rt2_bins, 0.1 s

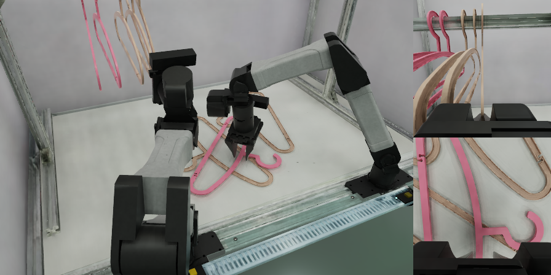R 232 24 31, 20 -24 -95, -75 -67 1, 36. L 305 233 286, 98 -4 21, -4 -100 -2, 3. Camera -414 422 629, 75 -33 -58, -41 -91 0

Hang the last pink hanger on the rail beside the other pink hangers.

0 128 128 125 128 128 128 128 123 129 132 128 135 128 255
